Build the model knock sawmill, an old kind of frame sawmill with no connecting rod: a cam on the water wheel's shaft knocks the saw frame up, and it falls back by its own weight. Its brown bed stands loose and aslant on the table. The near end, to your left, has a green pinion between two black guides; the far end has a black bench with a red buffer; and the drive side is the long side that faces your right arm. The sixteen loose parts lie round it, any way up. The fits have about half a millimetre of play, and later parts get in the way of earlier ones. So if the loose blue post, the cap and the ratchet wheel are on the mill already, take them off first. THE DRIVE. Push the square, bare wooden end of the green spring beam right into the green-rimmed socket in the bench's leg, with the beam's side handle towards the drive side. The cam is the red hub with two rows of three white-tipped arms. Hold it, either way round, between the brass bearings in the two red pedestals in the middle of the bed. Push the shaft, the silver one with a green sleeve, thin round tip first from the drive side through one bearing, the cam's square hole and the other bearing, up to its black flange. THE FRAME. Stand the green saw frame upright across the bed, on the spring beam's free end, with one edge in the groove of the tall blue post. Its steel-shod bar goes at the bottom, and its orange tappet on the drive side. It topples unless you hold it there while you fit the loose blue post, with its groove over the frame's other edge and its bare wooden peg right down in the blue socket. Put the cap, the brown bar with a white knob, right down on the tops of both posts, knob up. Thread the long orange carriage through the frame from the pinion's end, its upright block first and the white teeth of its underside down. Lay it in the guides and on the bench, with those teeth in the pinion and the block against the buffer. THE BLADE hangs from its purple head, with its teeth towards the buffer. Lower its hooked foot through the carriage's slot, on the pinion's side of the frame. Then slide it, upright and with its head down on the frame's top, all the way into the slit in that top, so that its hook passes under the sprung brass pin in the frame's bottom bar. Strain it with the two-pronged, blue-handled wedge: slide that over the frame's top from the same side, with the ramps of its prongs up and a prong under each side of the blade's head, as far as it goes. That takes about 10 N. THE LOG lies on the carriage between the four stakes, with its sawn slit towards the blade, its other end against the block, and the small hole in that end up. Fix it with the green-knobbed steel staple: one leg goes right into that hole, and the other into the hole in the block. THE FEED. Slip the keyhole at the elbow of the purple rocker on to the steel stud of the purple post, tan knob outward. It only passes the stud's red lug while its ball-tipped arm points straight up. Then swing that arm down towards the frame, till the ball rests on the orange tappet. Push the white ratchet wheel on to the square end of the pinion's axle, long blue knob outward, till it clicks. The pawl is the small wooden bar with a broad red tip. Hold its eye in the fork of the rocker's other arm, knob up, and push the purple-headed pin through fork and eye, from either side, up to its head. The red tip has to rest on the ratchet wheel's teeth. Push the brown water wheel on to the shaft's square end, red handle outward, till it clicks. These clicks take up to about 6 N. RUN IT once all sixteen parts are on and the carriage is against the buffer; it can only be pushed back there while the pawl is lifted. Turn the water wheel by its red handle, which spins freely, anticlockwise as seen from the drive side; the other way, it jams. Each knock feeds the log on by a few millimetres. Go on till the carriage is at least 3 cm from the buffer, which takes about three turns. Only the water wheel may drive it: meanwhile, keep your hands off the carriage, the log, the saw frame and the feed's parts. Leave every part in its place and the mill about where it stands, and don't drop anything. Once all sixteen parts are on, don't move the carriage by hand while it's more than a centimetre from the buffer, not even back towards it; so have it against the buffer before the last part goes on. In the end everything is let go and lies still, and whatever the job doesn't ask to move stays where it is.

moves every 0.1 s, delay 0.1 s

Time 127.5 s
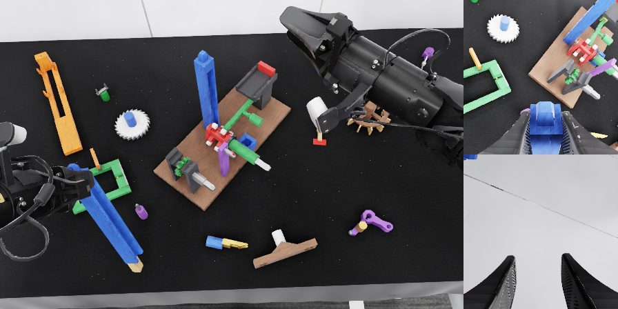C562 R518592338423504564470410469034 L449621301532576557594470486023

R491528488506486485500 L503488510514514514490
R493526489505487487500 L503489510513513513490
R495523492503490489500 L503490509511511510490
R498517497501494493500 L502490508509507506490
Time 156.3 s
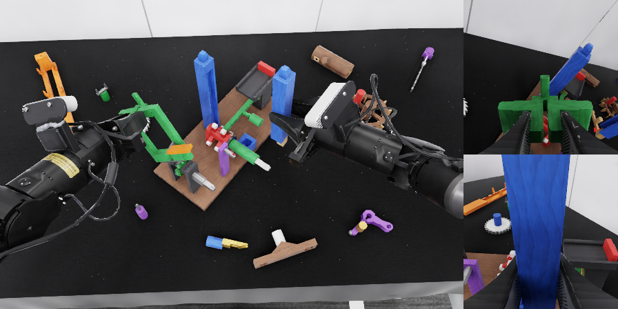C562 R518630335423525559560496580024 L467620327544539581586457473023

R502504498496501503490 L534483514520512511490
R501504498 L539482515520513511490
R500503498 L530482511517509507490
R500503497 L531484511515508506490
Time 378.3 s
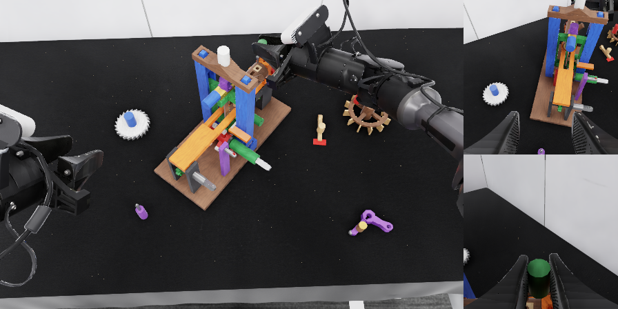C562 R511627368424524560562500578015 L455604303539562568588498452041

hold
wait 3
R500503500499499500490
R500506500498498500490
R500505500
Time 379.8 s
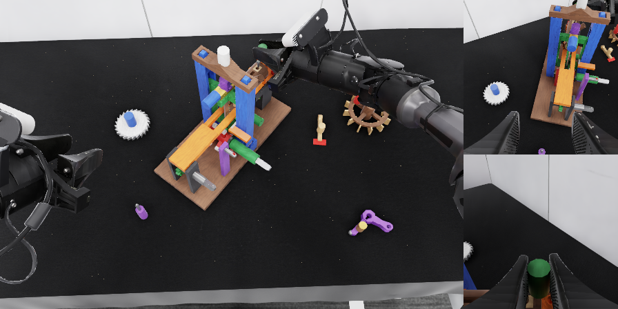C562 R511629368422526558560502580015 L455604303538562568588497453041

hold
hold
R500501500501501501490
R500502500502501501490
R499504500
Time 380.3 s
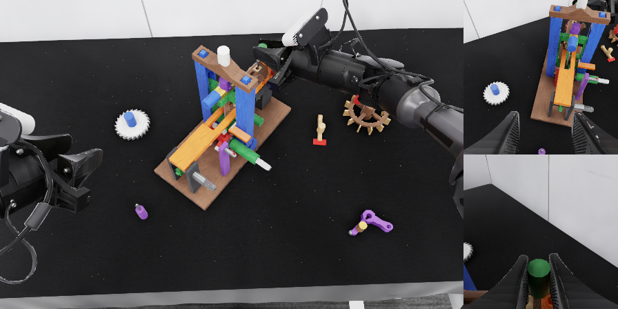C562 R512629368423525558560501580015 L455604303538562568588497453041

R499507499
R499510498
R499512498
R499511498
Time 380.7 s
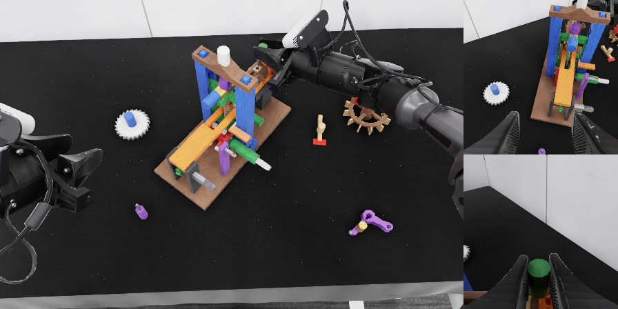C562 R512630368422523559560501580015 L455604303538562568588497453041

R499512499
R500513499
R500513499
R500513499
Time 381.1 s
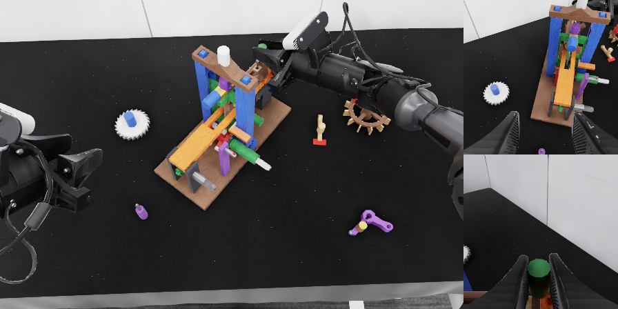C562 R511630368422522559560500580015 L455604303538562568588497453041

R500513499
R500513499
R500513499
R501512499
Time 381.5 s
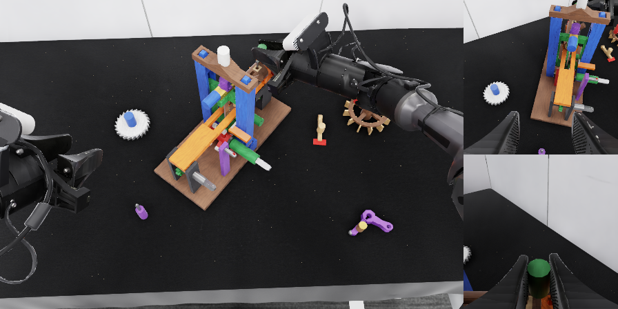C562 R511630368422522559560500580015 L455604303538562568588497453041

R501512500
R500500500500500500490
R500500500500500500490
R500497500
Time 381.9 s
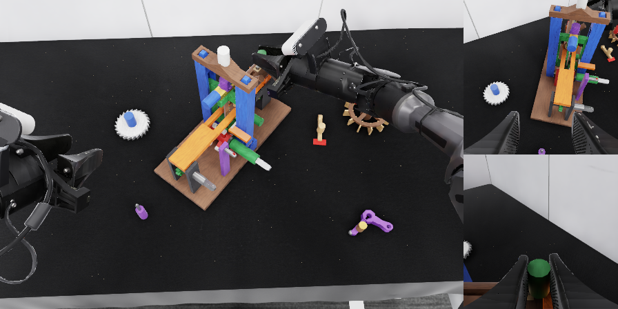C562 R511633368422524558560502580015 L455604303538562568588497453041

R500496500
R499497501502501501490
R498498501503503501490
R499501501502503501490
R499503501
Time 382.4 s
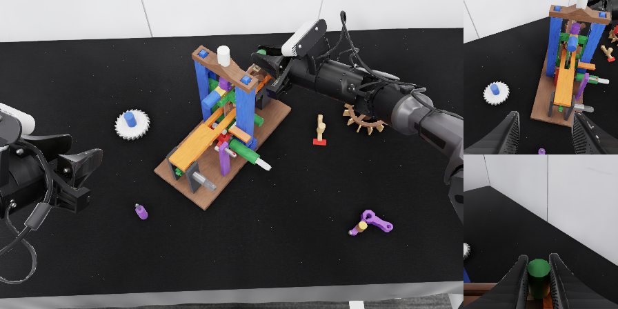C562 R511633368423521560562501579015 L455604303538562568588497453041

R499504501499501499490
R500500500500500500490
hold
hold
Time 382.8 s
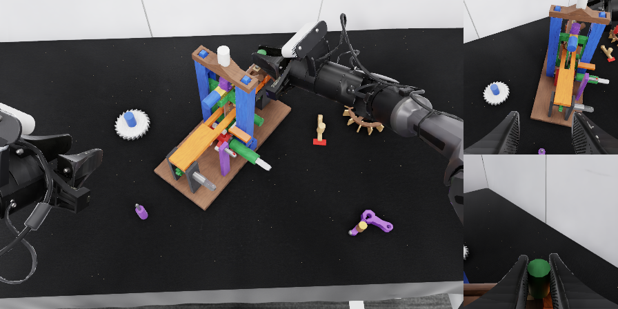C562 R511633368423521560562501579015 L455604303538562568588497453041

hold
R500499500500500500516
R500497500501500500516
R504496497501500500512
R507489493
R509484491503499501500
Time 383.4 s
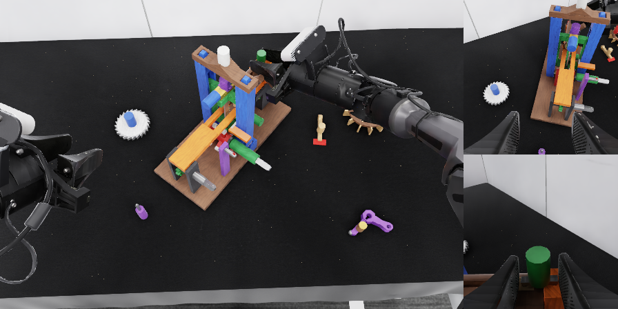C562 R512636367423524560562503578030 L455604303538562568588497453041

R512481490503499501500
R513479488504499502500
R513477487504499502500
R515475484506499501500
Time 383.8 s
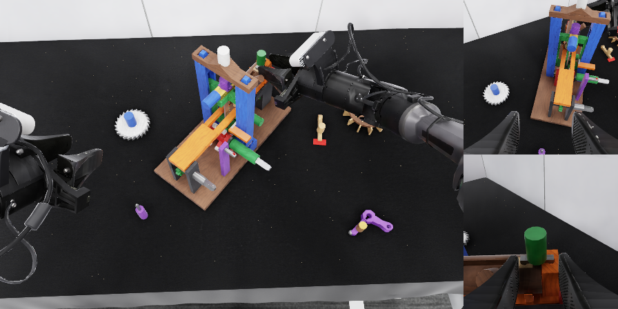C562 R516636364424525560563503578030 L455604303538562568588497453041

R518473482507499499500
R513476485511500494508
R507478490514501489508
R502483496516502485500
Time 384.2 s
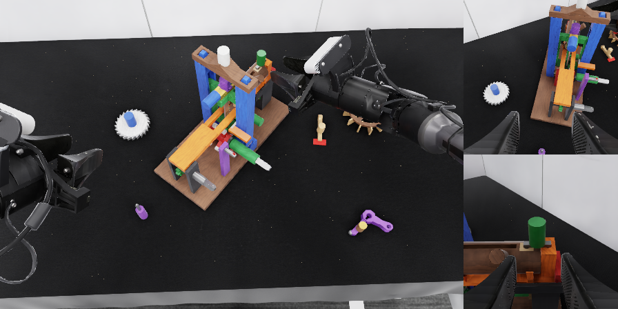C562 R521634360426526562563494577037 L455604303538562568588497453041

R500485500515503484500
R499486500514503484500
R500486500513503485500
R501486499513502485500
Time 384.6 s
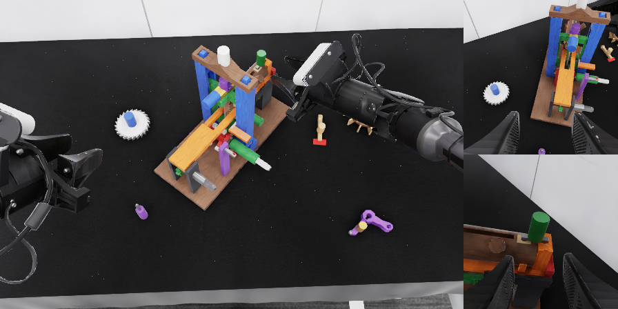C562 R521635360433532568561471574037 L455604303538562568588497453041

R501486498512502486500
R502486496511502485500
R503486495510502485500
R505487493510501484500
